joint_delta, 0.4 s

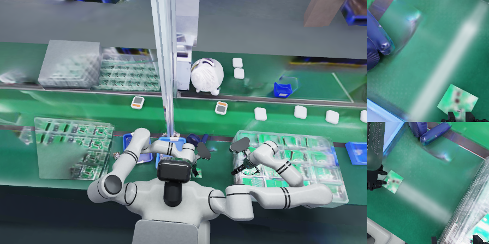R joints 10 47 -93 -126 -90 -85 187, 226 -311 179, 13 9 -99, 57 -82 0, 60. L joints -83 -117 143 76 117 74 -216, 248 -89 38, 9 -15 -98, -84 -54 0, 21. Camera -197 -40 1251, 54 3 -84, 8 -100 2

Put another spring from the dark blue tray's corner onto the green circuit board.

L568683449671440581463501
